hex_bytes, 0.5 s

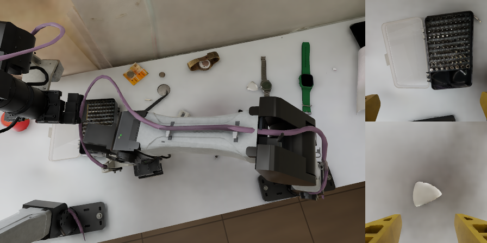R -85 640 103, 0 100 0, -20 0 98, 50. L -280 506 183, 0 99 16, 100 1 -2, 94. Camera 689, 0 95 31, 100 0 0

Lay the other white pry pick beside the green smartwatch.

8028047F87F97FD80378B800800800800800800000
